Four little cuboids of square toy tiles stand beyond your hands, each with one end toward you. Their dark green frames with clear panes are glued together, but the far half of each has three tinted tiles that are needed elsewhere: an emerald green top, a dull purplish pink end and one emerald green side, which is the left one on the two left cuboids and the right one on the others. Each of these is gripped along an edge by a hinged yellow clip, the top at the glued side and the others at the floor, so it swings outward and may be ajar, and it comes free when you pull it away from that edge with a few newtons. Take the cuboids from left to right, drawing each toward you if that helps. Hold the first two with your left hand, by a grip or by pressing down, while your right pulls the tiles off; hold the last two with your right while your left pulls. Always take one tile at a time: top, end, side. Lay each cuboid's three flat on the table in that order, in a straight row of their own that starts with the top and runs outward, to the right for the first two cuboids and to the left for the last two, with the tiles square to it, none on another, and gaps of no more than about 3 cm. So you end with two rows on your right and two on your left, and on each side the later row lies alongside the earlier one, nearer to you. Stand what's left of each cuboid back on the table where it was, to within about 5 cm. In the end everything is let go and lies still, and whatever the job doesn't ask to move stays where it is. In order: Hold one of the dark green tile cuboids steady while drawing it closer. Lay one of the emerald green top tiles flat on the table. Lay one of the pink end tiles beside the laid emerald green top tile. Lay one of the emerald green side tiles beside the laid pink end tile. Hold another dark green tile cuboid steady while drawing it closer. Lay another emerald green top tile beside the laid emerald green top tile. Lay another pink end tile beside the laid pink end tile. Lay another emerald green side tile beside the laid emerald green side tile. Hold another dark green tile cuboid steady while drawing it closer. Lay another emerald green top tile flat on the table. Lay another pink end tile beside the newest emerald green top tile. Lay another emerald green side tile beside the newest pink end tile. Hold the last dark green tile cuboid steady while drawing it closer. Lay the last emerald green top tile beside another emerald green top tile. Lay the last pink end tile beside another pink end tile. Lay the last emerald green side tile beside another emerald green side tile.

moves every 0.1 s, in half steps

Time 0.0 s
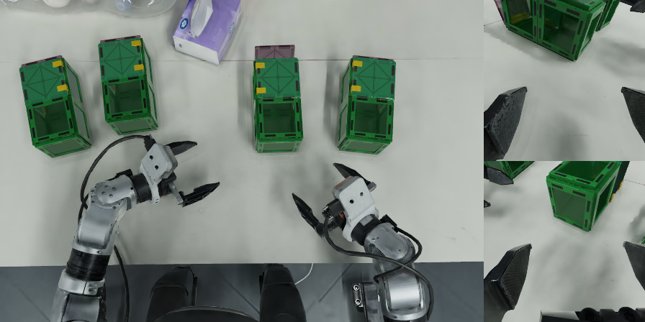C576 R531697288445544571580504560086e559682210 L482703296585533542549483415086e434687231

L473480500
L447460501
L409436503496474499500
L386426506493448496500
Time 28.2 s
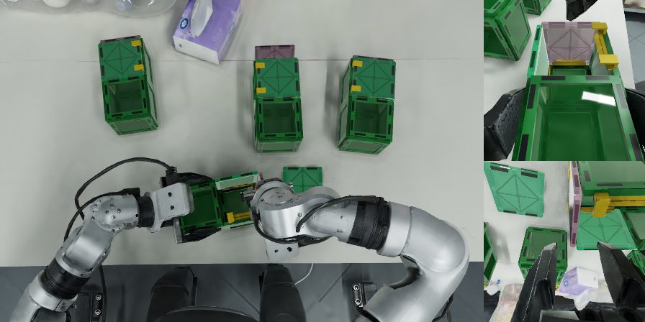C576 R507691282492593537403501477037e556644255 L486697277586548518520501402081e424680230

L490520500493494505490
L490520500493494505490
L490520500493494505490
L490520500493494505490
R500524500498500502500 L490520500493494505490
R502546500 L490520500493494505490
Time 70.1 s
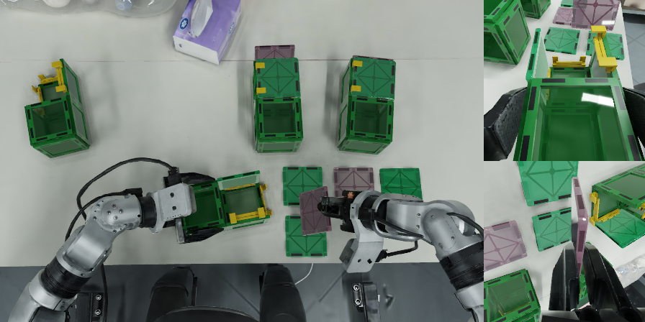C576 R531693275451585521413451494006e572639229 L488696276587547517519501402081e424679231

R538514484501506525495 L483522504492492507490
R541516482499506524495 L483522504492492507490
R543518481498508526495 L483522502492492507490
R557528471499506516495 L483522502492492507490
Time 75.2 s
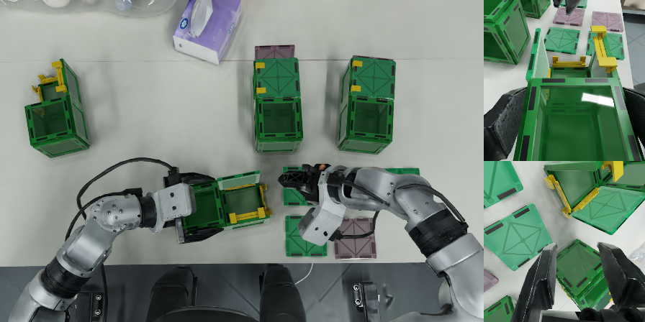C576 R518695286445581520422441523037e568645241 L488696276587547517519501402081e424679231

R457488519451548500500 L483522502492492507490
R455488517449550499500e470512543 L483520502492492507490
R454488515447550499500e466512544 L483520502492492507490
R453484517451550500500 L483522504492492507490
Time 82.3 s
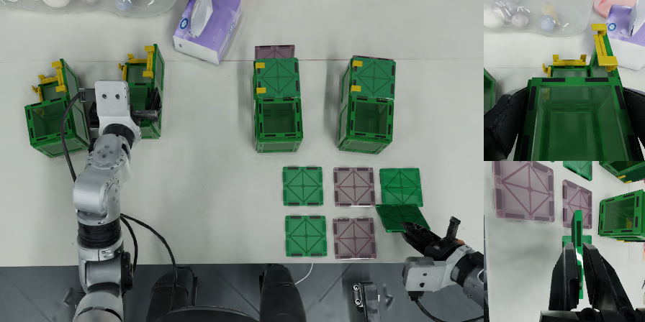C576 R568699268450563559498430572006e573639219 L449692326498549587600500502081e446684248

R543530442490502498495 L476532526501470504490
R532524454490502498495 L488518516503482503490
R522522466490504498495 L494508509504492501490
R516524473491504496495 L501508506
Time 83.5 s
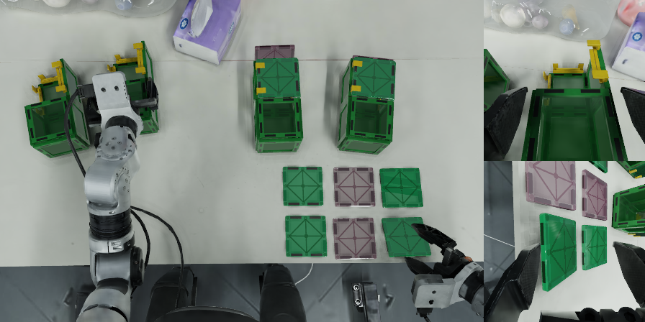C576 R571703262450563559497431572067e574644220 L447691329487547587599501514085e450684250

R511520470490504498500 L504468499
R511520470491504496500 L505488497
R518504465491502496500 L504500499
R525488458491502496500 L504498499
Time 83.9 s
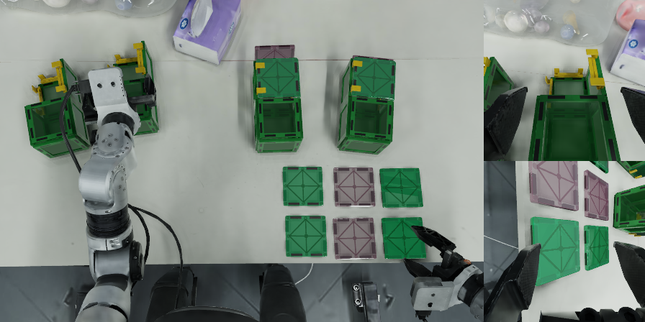C576 R572703261450562560498430572068e574643220 L446687329487547587599501514085e450682251

R527472459491502496500 L506498499
R523462462491504496500 L504498499
R515476468490504498500 L504498501
R510496473490502500500
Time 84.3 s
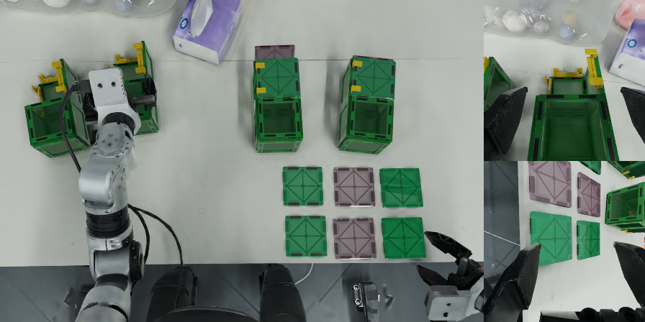C576 R574697259450563559497430572068e573639218 L447687329487548587599501514085e450682252

R507508477490502500500
R511510478491502496500
R511510478491504496500
R511510478491504496500
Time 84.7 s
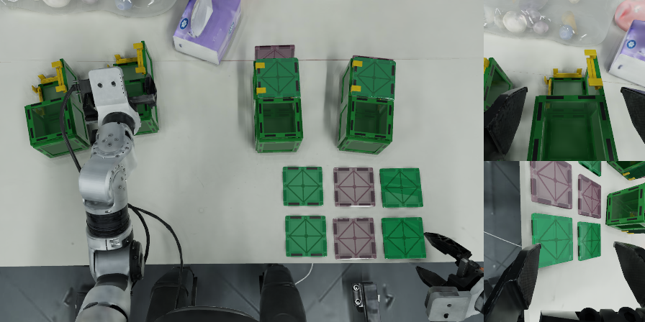C576 R574697257450564558497432573068e573640218 L447687329487547587599501514085e450682252

R510508482492504498500
R506504491
R505502495
hold
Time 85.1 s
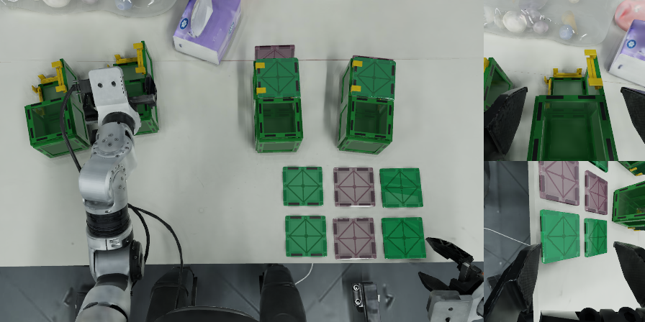C576 R575698256451566557498434575068e573639218 L447687329487548587599501514085e450682252

hold
hold
hold
R485498511500500500518 L492498480495514503500
R473494521500500500518 L484494462490530506500
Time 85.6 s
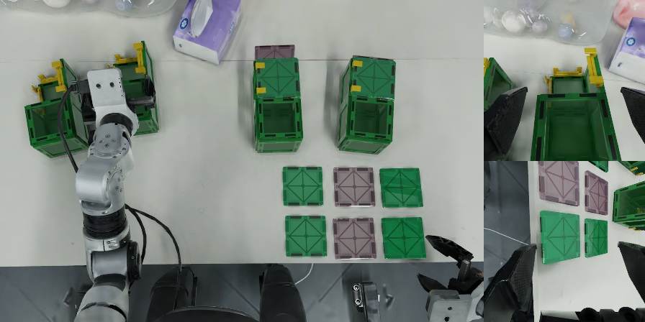C576 R574698256451566557498434575080e573638218 L446687327491549587600503509085e446681251

R456492535501504504510 L483492435486550507500
R446490543500508508500 L489494420482562506500
R438488552498520520500 L501498408482568506500
R435486555496528528500 L514500405480570506500
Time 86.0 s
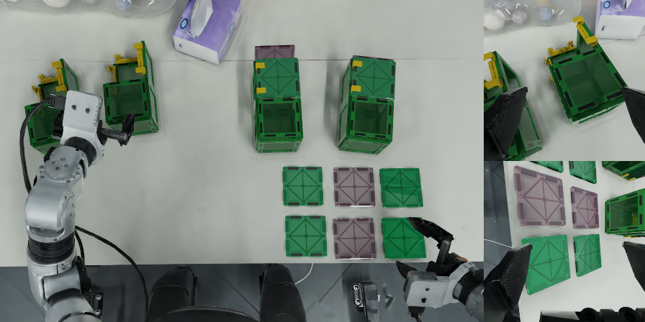C576 R565696263451564559508435576085e572634217 L442686314517558580596508473085e428677243

R429484564494538538500 L531498402480572506500
R426482570493542541500 L540492402480574506500
R420480577492546545500 L548484402480576506500
R417476582492548547500 L549474404482574506500
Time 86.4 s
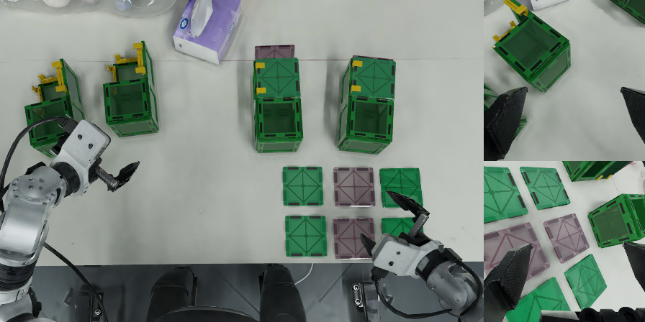C576 R555695273454556568537442573085e571633217 L447685299542568559577507437085e416667235

R416472584492548547500 L550468413482570506500
R415470582491546549500 L546468418482568506500e479430491
R421466583490546547500 L534474436485554505500
R423464584490546547500 L527478451489542504500
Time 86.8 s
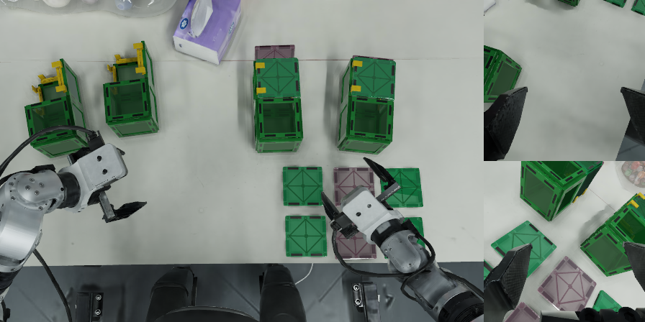C576 R541690290463546581576465555085e572639222 L456680283559576527541501409085e412654233

R424468588490546547500 L514486474494522501500
R425472590489546549500 L502492492498508502500
R433478592492546545500 L494496501
R445482594493546543500e459584585 L490494506
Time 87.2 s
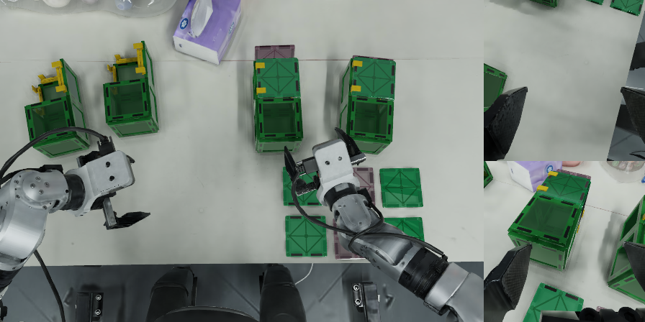C576 R528690305475544586595493531085e570651235 L459679281561577520533498406085e412653234

R453486592495544540500e447578576 L490494506
R464482592500542537500 L490494506504494501500
R475478578502534527500 L492494507
R480476565505528526500 L495496505
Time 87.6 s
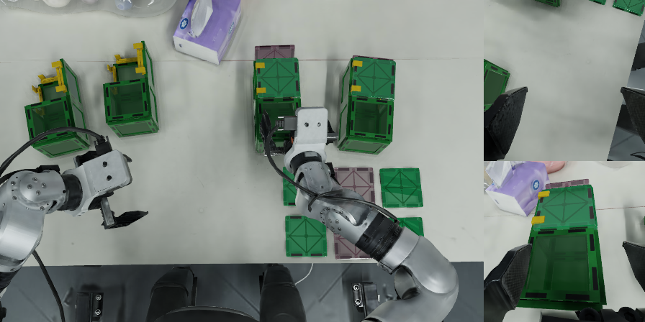C576 R521693318487546588599513507085e561663246 L458679281560577521535499406085e412652233

R489472541507516516500 L497498503
R491468523510506508500
R491462514511500504500
R485460511511498504500
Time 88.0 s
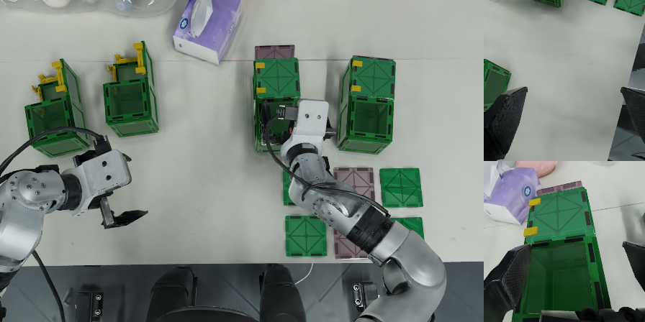C576 R522694320492546588599517501085e558665248 L458679281560577522535500406085e412652233

R483462511511496504500
R481462510511496504500
R486470507507496504500
R491480504506498501500
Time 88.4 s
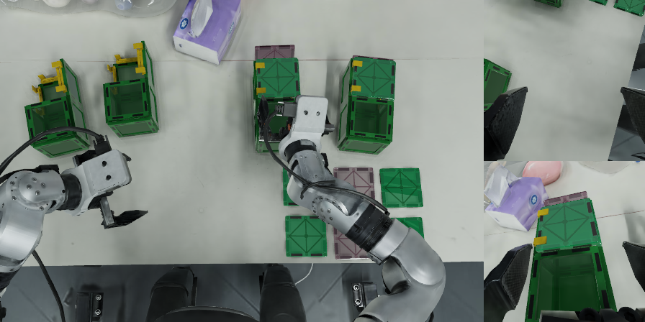C576 R520690321490543590598519502085e558664248 L458679281560577522535500406085e412652233

R496490501
hold
hold
hold
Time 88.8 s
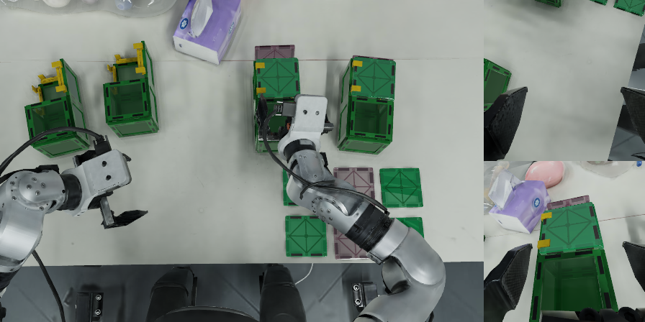C576 R520690322490542590598519503085e558664249 L457679281560577522535500406085e412652233

hold
R498508500
R494514499
R496526499
R500536500
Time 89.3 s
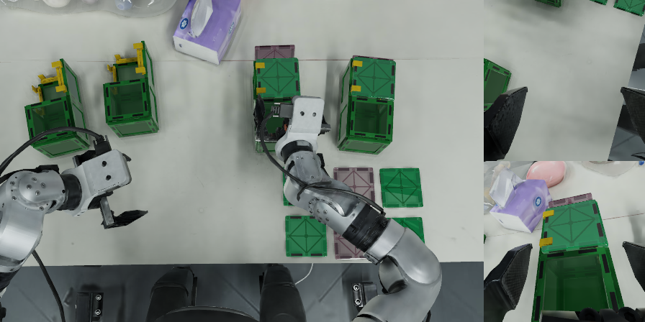C576 R518691322489541590598519503085e557665249 L457679281560577522535500406085e412652233

R492532498
R484524499
R480518498
R480520498
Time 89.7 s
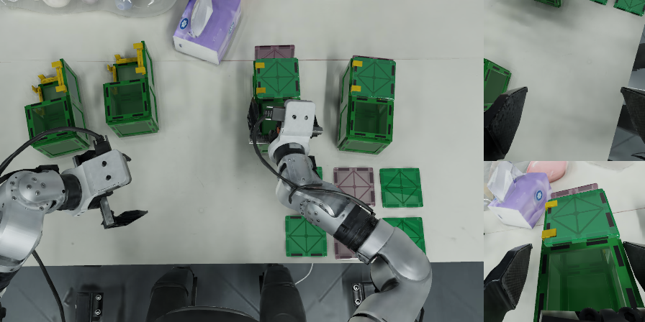C576 R516694322490541590598519503085e555668249 L457679281560577522535500406085e412652233

R486520497498498489500
R490524498498498479500
R498522498499498467500
R502520498500498461500
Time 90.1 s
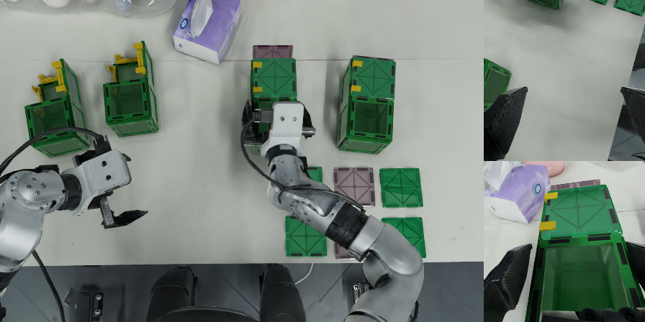C576 R514697322493542591599510503085e552669251 L457679281560577522535500406085e412652233

R503516497500498471500
R503510497499500485500
R503508497497500495481
R500506498498500498481
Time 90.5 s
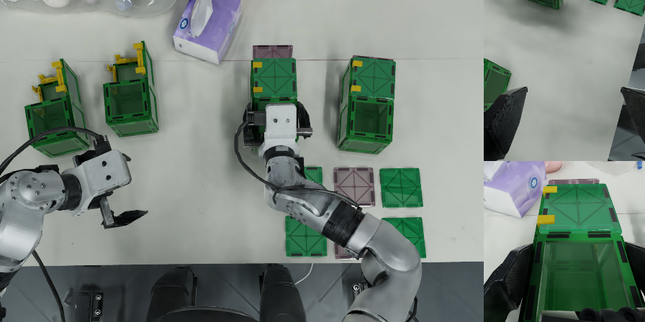C576 R515698322498542591600499503082e551668252 L457679281560577522535500406085e412652233

R498506498498498498486
R498506498498498498486
R498506498498498498486
R500488498
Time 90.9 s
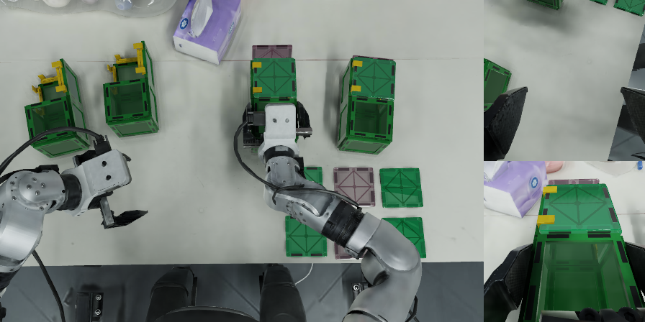C576 R514697321497542591600498504082e551668252 L457679281560577522535500406085e412652233

R500470498
R500472498
R500476502
R499478506505502505490
